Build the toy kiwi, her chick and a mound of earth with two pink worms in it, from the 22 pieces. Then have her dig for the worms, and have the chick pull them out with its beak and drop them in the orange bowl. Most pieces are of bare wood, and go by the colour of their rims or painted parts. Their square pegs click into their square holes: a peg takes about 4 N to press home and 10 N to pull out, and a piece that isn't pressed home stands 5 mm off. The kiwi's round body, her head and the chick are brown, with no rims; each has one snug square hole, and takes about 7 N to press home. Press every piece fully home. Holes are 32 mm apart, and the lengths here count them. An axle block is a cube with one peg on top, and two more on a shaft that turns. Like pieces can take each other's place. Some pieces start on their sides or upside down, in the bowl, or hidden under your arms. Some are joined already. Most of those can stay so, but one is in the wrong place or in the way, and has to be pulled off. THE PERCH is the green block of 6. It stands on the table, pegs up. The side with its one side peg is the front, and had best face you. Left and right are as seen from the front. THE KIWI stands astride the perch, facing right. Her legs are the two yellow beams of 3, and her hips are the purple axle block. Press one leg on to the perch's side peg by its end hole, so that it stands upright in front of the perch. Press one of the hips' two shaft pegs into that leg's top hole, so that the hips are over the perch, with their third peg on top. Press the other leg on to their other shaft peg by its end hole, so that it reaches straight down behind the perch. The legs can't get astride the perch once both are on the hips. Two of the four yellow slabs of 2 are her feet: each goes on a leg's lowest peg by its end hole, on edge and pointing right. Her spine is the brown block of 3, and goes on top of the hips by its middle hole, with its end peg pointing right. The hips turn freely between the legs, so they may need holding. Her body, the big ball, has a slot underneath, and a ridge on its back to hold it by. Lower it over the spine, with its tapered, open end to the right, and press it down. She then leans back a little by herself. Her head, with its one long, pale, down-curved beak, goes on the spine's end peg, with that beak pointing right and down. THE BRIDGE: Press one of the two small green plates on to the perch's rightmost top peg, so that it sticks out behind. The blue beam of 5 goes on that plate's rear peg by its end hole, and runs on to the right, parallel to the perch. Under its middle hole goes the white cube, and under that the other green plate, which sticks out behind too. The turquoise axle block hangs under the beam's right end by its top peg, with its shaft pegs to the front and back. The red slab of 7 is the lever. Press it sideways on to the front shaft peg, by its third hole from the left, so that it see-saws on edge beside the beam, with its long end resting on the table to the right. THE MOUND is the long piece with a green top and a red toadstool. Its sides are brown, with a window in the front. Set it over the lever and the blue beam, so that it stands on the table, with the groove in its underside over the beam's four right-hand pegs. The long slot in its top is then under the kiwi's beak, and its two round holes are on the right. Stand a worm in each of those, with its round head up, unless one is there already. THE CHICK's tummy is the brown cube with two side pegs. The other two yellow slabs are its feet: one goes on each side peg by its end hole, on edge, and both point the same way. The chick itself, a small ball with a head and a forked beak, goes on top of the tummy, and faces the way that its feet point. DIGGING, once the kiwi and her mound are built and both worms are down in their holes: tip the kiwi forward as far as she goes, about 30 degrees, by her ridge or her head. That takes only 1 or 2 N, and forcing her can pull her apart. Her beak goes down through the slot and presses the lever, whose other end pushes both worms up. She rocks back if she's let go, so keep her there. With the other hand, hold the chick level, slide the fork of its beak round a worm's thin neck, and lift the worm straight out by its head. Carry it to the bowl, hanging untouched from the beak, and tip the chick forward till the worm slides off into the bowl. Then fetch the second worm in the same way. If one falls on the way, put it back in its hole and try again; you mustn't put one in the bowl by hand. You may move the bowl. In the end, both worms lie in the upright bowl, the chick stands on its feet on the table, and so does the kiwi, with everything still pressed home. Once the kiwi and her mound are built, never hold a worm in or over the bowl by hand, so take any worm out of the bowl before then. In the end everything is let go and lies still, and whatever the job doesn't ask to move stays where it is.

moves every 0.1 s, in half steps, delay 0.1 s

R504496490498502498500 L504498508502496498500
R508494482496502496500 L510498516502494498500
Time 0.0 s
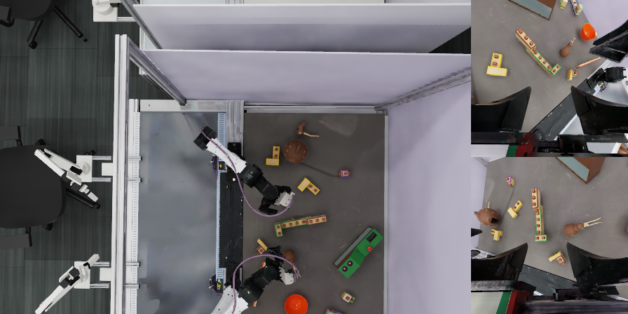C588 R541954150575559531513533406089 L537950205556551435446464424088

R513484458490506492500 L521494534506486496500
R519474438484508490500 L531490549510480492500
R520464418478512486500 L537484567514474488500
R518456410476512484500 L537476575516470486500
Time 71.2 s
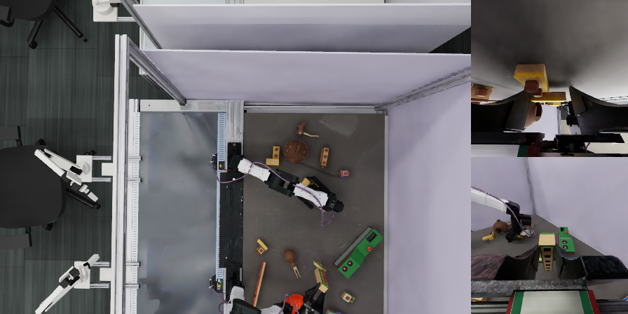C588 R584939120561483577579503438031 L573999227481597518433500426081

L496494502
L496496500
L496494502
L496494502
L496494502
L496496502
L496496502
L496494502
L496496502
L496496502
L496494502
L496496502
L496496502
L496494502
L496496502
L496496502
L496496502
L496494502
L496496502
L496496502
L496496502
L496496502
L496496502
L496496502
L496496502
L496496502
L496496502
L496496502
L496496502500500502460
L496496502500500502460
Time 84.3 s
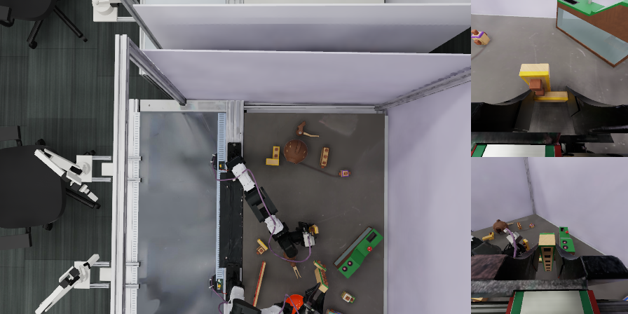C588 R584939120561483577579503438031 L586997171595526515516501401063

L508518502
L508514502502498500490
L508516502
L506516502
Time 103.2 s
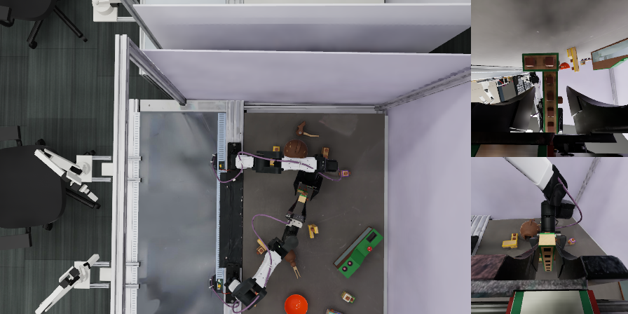C588 R563948216532497595593483468031 L568977216488571431593483467068

L500506496
hold
L500502500500500500460
L500502500500500500460
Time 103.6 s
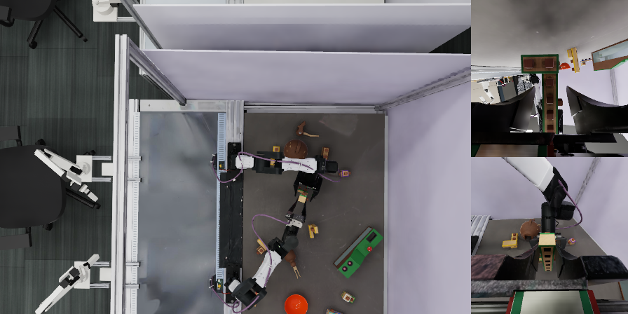C588 R563948216532497595593483468031 L568978215488571431593483467062

L500502500500500500460
L500502500500500500469
L500502500500500500469
L500502500500500500469
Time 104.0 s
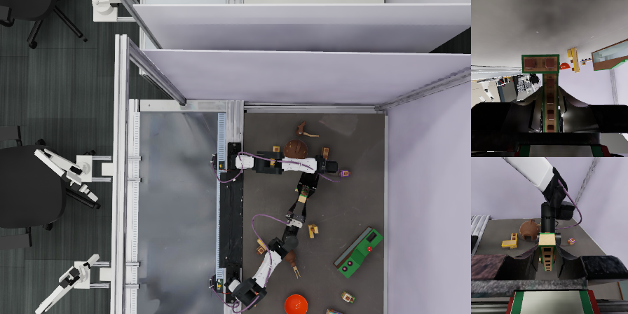C588 R563948216532497595593483468031 L568978215488571431593483467031

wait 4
R500500500500500500535
R502500500500500500535
R502500500500500500533
R500508498498500502505
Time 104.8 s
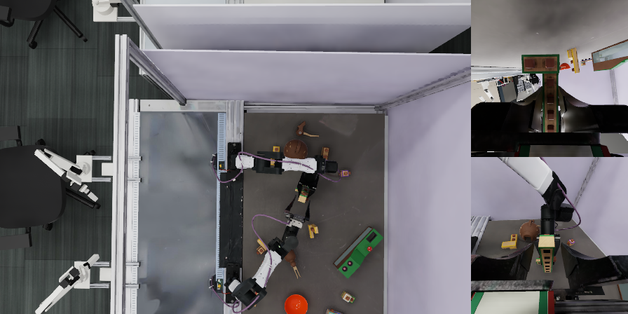C588 R563947216532495595593482467063 L568979215488571431593484467031

R498516498 L500496500
R498518498496500504500 L500496500
R498520498494500504500 L500496500
R498520498494500504500 L500496500
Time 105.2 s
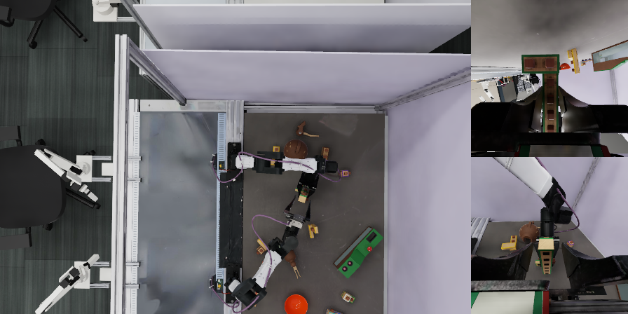C588 R563946216532494595593481467065 L568979215488571431593484467031

R496522490494500506500 L500496500
R494522484494500506500 L500496500
R487518468494500506500 L500496500
R483516456494500506500 L500496500
R483496446494502506500 L500496500
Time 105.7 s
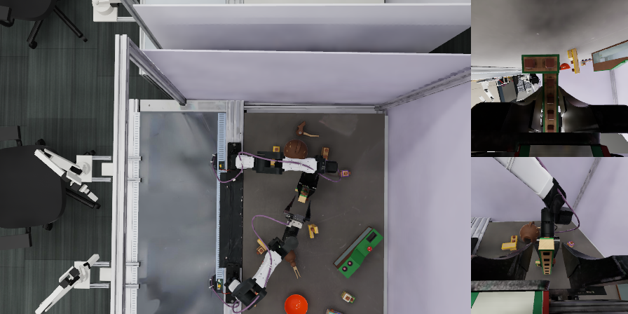C588 R563946216531494595593481468065 L568979215488571431593484467031

R485474444496504506500 L500496500
R487450456494504506500 L500496500500502498490
R489446466492504510500 L498496500500504496490
R494460478488504514500 L498496500500506494490
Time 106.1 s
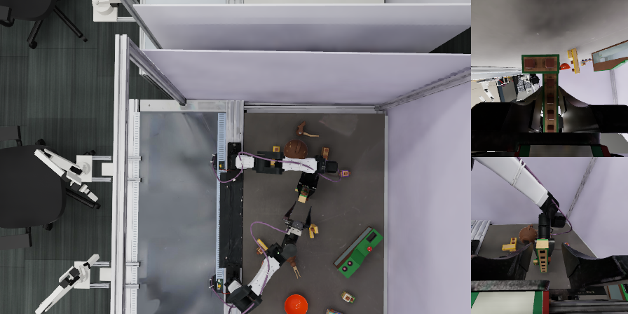C588 R562937210533490594592479466065 L568979215488571431593484467031

R502454482490508514500 L496496498500512488490
R506450478490512516500 L494496496498518480490
R504472478488512516500 L494496496500516482490
R513486472490522518500 L494496496498522474490
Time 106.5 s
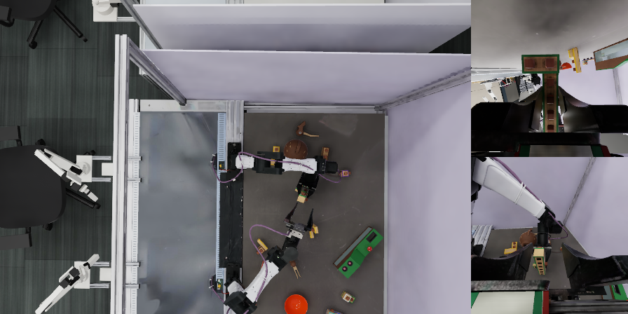C588 R563924209534490593591480464065 L568979214487571431591480463031

R521506468490530520500 L494496496497528466490
R535538463492540522500 L492496496497534458490
R547554457494548522500 L492496494497538454490
R549566451498554522500 L492496496497540452490
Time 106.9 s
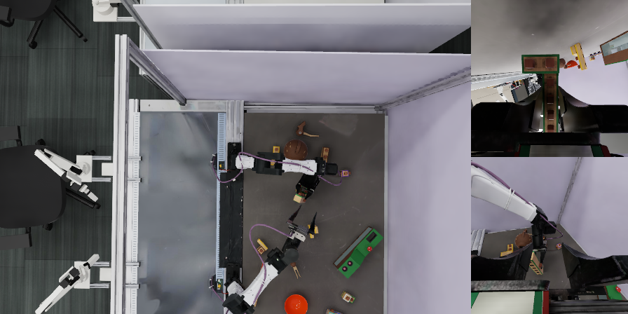C588 R567922206545492589587482454065 L567979213487571431584471454031

R547582447498558522500 L492494498497542450490
R541596443500558522500 L492494500499542448490
R539596439500560520500 L494494500499542446490
R535592435502558518500 L496492500499540446490
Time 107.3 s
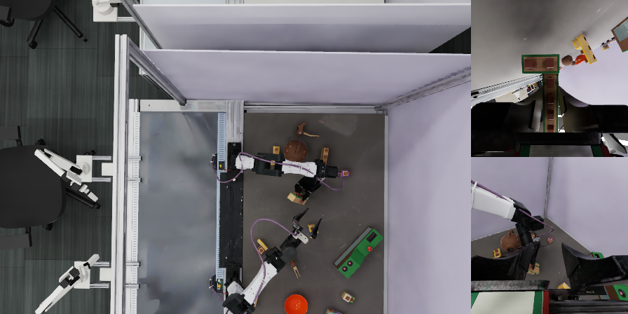C588 R574928200565494575575488434065 L565980212487572432569457441031

R531586435502554516500 L496492502499538448490
R521582446500546514500 L498492504499532456490
R515578452498538514500 L500492504499526462490
R507574458498532514500 L502492504499522466490
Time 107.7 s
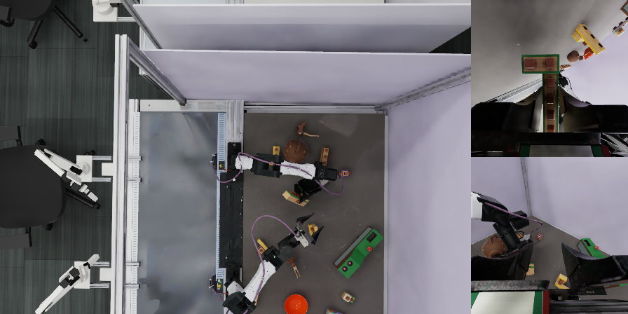C588 R578934193581493558558493419065 L564980212488573432551446433031

R503572462498528514500 L502492504499520468490
R501572466496524512500 L502490504501518470490
R499570472494520512500 L502490504501516472490
R496568478492516512500 L504490504502512476490
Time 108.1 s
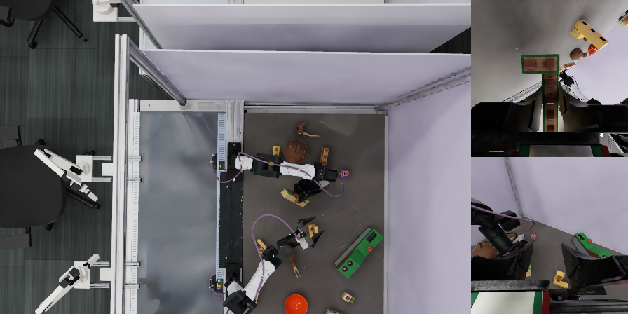C588 R580936188588493547547496412065 L563981211489573432539441430031

R494566480492514512500 L504490504502512478490
R492568478492514514500 L504490504502512478490
R494570478492514514500 L504490504502512478490
R494570480492512514500 L504490504502510480490
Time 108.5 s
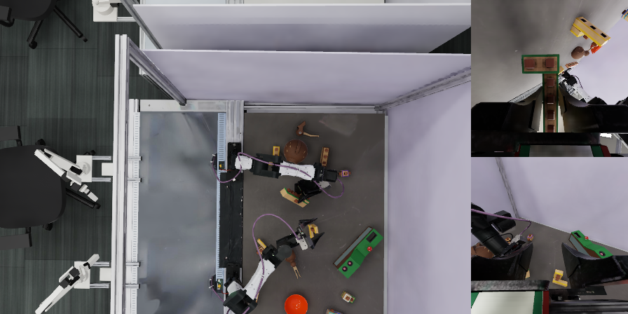C588 R581937186590493542542497409065 L563981211489573433534439428031

R492566486492508512500 L506490504502506482490
R490564490490506512500 L506488504502504484490
R488562492490504512500 L506488504502504484490
R488560492490502512500 L504488504502504486490
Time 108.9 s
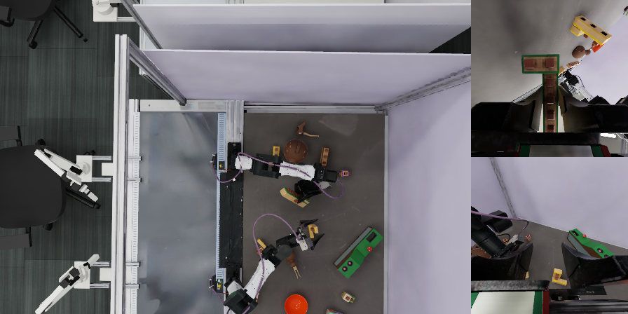C588 R581938185592492539539498408065 L563981211489573433533439428031

R488560494490502512500 L504488504502504486490
R488562494490502512500 L504488504502504486490
R488560494490502512500 L504488504502504486490
R488560494490502512500 L504488504502504486490
R488562494488502514500 L504488502502504486490
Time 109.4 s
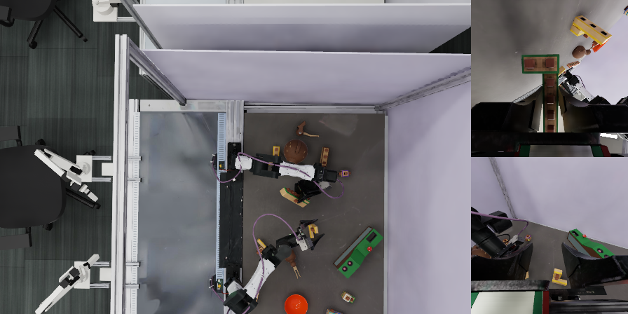C588 R581938185592492539539499408065 L563981212490573433531438428031

R488562494488502514500 L504492502500502490490
R488562494488502514500
R488562494488502514500 L502506502
R488562494488502514500 L502506502
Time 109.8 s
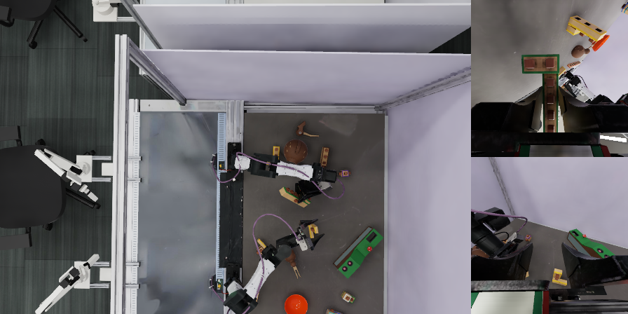C588 R581938185592492539539499408065 L564979212493574433527437427031

R490558494488502512500 L502504500
R494544494490502510500 L502504500
R498526496494500506500 L502504500
R500514498 L502504500
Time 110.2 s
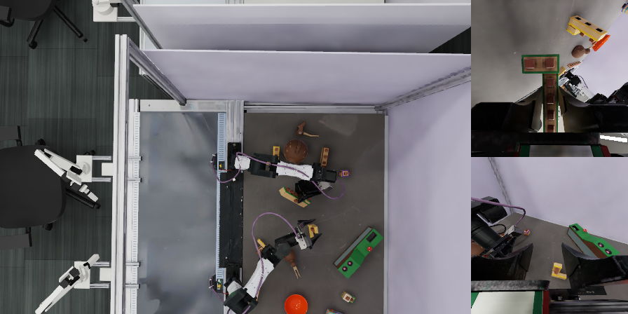C588 R580944184592497539539497408065 L563979212493574433527437427031

R500512498 L502504500
R500512498 L502504502
R500512498
R500512498
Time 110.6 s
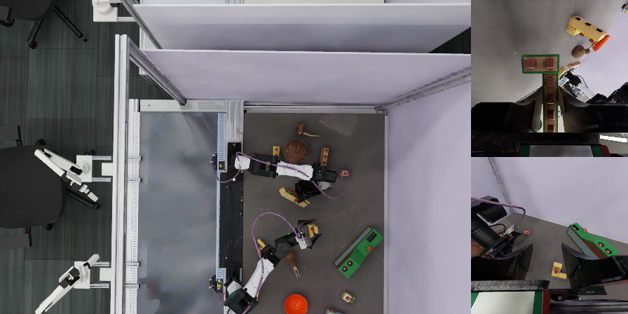C588 R580944184592498539539497408065 L564979212493574433526437427031

R500512498
R500510498
R500506500
hold
R502508492500506500500 L500502500500502498490
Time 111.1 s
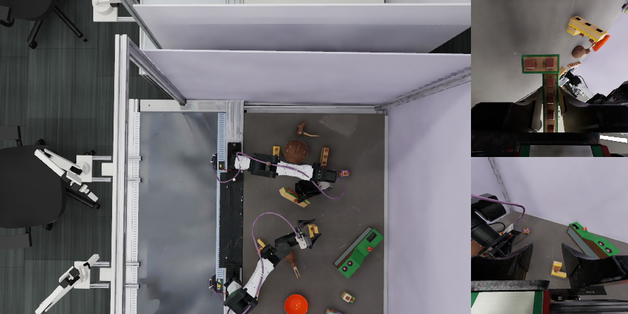C588 R580945184592499539539497408065 L564979212493574433526437427031

R502514486500510502500 L500502500500506494490
R505532472502520502500 L500504498500516484490
R507544464504528502500 L500504498500524476490
R509560464506528500500 L500504496499530470490
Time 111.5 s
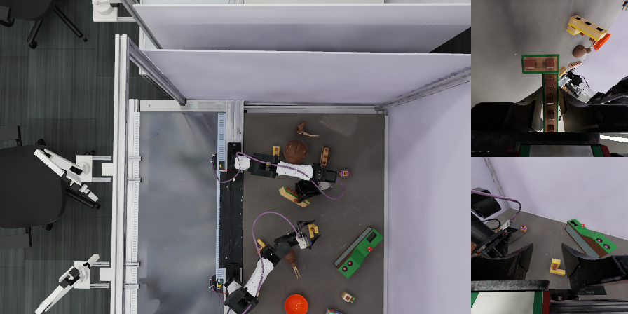C588 R580950182594501535535496406065 L564980212494574433522436427031

R509568470508528498500 L498504494499534466490
R508544480510522494500 L500502494499528470490
R508540486512516492500 L500502496499526470490
R506536490514512488500 L502500496499526470490
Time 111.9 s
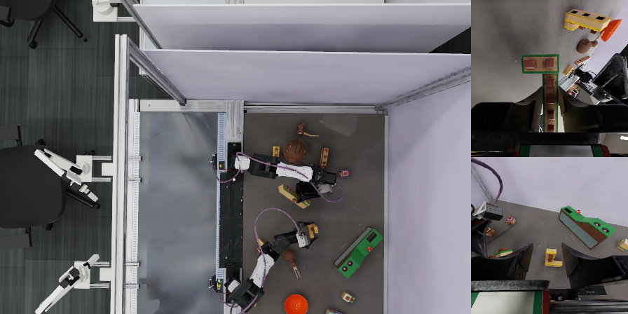C588 R581964177597506524524494403065 L563981211494574433504433425031

R506538492516510488500 L504500496499526470490
R502552490514508490500 L506502494499530466490
R498552488514508490500 L506506494499532464490
R500524490514506488500 L506504496499526470490
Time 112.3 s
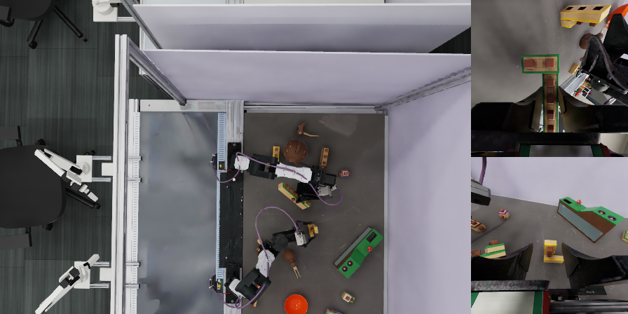C588 R580977176598506520521494402065 L563982211495575434487434426031

R500512490514506488500 L506506494499528466490
R500500492514506488500 L510510494499532464490
R502490492514506488500 L510512492499536458490
R502490494512504492500 L514514492497540456490
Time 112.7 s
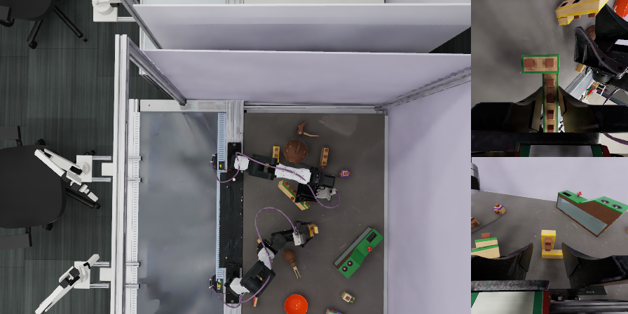C588 R580984174598504519519496402065 L564984211496575434469436430031

R502482498510504492500 L514514492497540454490
R504476500510502492500 L518514492499540454490
R504480500508502494500 L518512490499540452490
R502484500506502494500 L520510488499540452490
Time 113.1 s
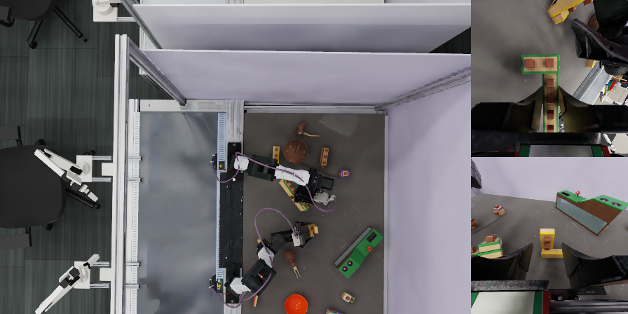C588 R580984174598503518518498402065 L564988210497575434446443438031

R502484500506502496500 L522510488499540452490
R502486500506502496500 L524508488499540452490
R502486500504502496500 L526508488499540450490
R502486498504502496500 L524506488499540450490
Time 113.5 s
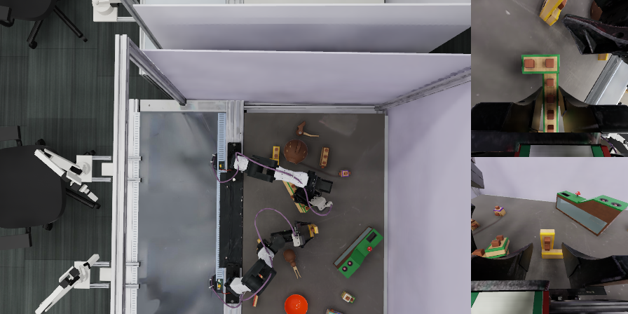C588 R580984174598502518518498402065 L566991209498575434426454450031

R502486498504502496500 L524504488499540450490
R502486500504502496500 L528502485499540450490
R502486500504502496500 L528502483499538450490
R502486500504502496500 L528502483499538452490
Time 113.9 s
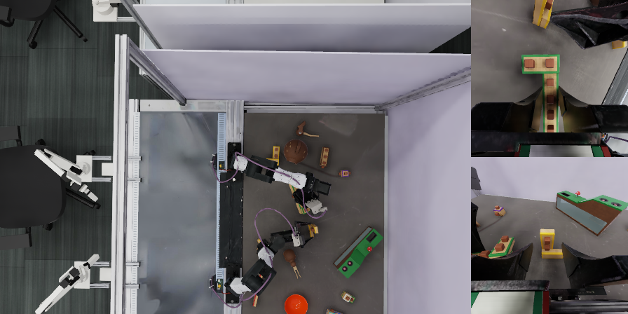C588 R580984174598502518518498402065 L567993208500575433411470466031

R502486500504502496500 L524498486499530462490
R502486500504502496500 L526494486499528464490
R502486500504502496500 L526494486499526464490
R502486500504502496500 L522494486499524466490
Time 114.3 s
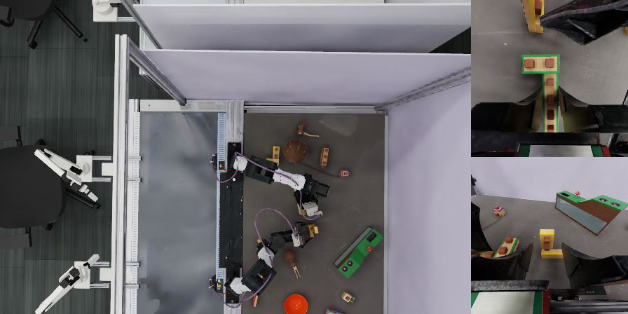C588 R580984173598502518518498402065 L569994206502574433404483479031

R502488502 L518496488499520470490
R502492502 L518492490498514476490
R500492502 L518488492498510482490
R500494504 L516486492498506486490
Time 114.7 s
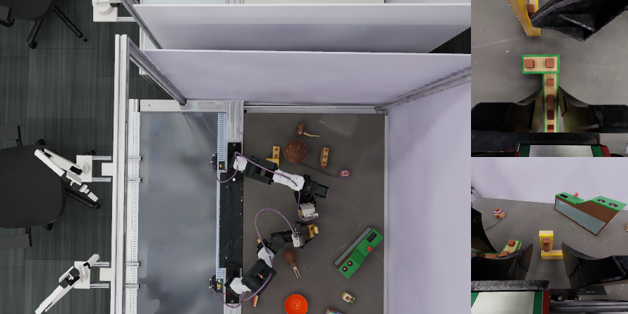C588 R580983173599501517517499401065 L570995205503574433401493488031

R500496504 L514486492498504488490
R500496504 L512486492498502490490
R500496504 L512486492498502490490
R500496504 L512488494498502492490
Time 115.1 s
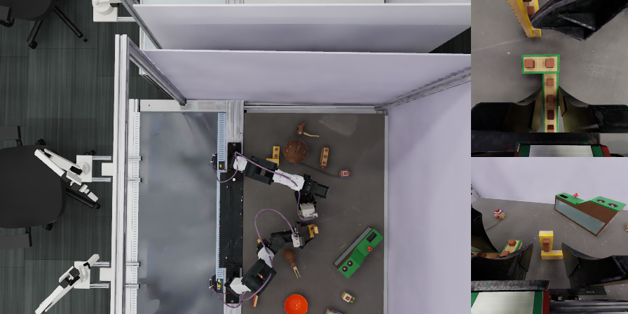C588 R580983173599500516516500401065 L570995205503574433401494489031

R500496504 L510488494498502492490
R500496504 L510488494498502492490
R502496502 L510488494498502492490
R502496502 L510488494498502492490
R502496502 L510488494498502492490
R502496502 L510488494498502494490
R502496502 L510488494498500494490
R502496502 L510488494498500494490
R502496502 L510488494498500494490
R502496502 L508488494498500494490
R502496502 L508488494
R502496502 L508490494
R502496502 L508490494
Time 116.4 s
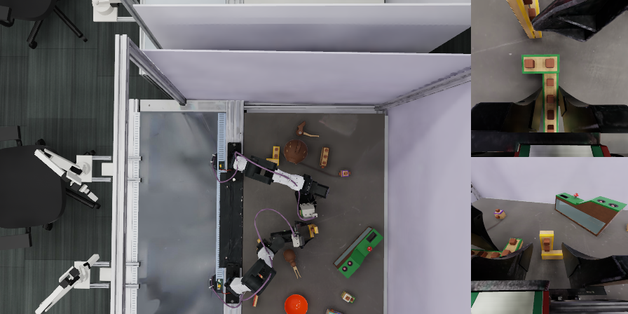C588 R580983173599500517517500401065 L571995205504574432401496490031

L506492494
R502496502 L506492494
R502496502 L506492494
R502496502 L506492494
L506492494
L506492494
L506492496
L504494496
L504496498
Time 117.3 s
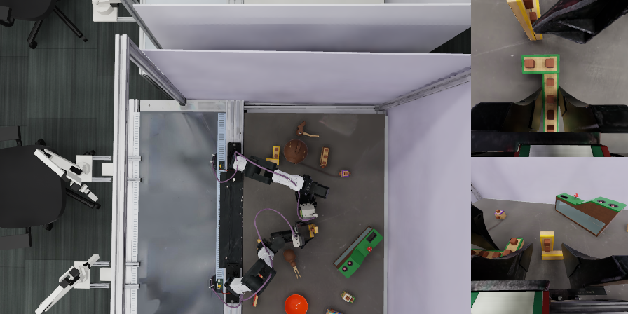C588 R580982174599500517517500401065 L571994205505573432400498491031

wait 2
L502504500
L502510500
L502514500
L500522500
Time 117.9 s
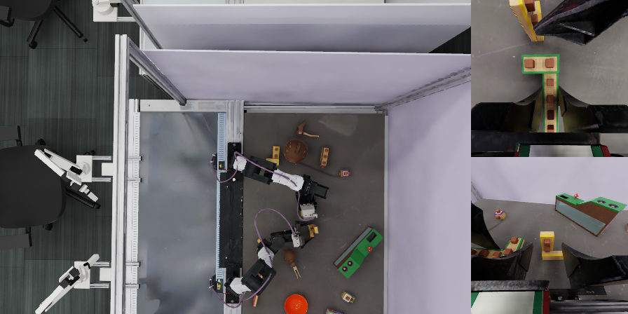C588 R580982174599500517517500401065 L572994204506573432400499491031

L500526500500500500490
L500530500
L500532500
L500532500498498502490
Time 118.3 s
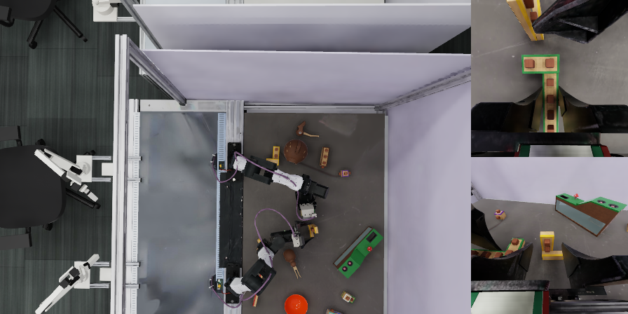C588 R580982174599500517517500401065 L572996204506572431400500491031

L500532500
L498536500
L500536500
L500538500
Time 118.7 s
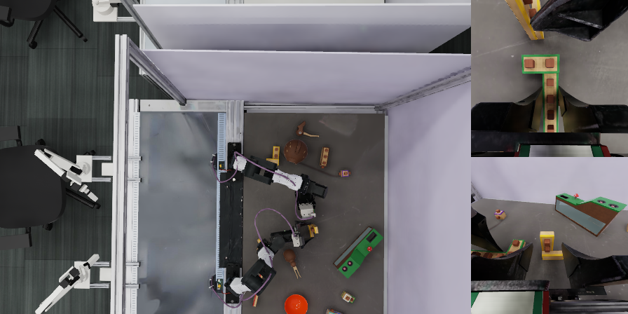C588 R580982174599500517517500401065 L572997204508572431400502491031

L496538502500500508490
L496536502502500508490
L494534502502500510490
L494532502502498510490
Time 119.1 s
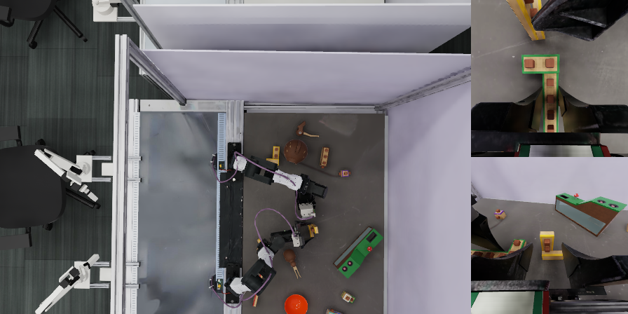C588 R580983174599500517517500401065 L572998204509571430400503491031

L494532502502498510490
L494532502502498510490
L494532502502500510490
L492532502502500510490
L492528502502500508490
L494520502500500506490
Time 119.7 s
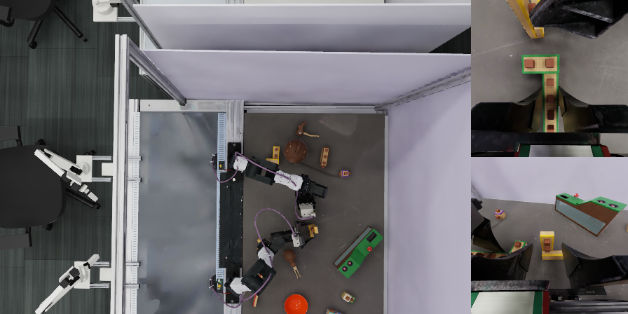C588 R580983174599500517517500401065 L572999204508572431400502491031

L494518502
L496518502
L496518502
L496518502
L494518502
L496518502
L494518502
L496518502
L494518502
L496518502
L494518502
L496518502
L494518502
L496518502
L494518502
L496520502
L496524502
L496526502
L494530502502500506490
L492528504502498506490
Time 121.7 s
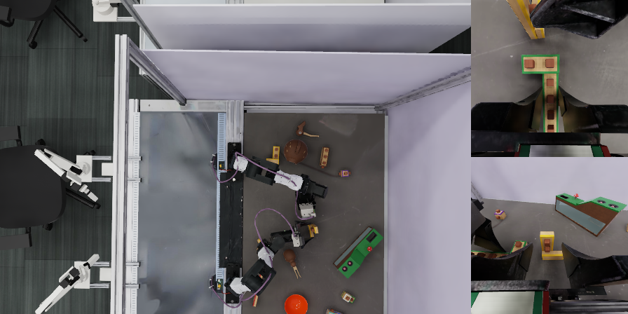C588 R580982174599500517517500401065 L572999204508571430400502491031

L500500500500500500490
hold
L500500500
hold
R500500500500500500484 L500500500500500500537
R500502500500500500484 L500500500500500500537
R500502500500500500488 L500500500500500500534
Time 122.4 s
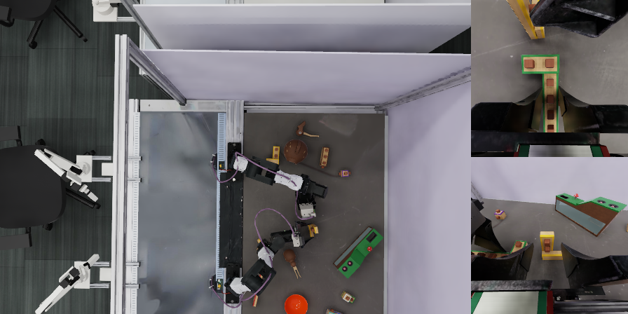C588 R580982174599500517517500401056 L573999204508571430400502491048

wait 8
R502502500
R506504500
R510506502
R512510504502498498500
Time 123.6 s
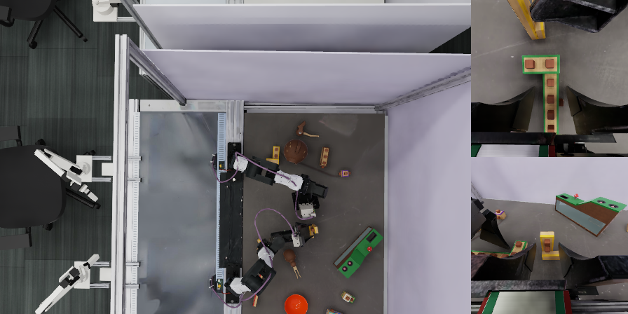C588 R580982174599500517517500401050 L573999204508571430400503491067

R514518504
R516526502
R514528500
R512526502
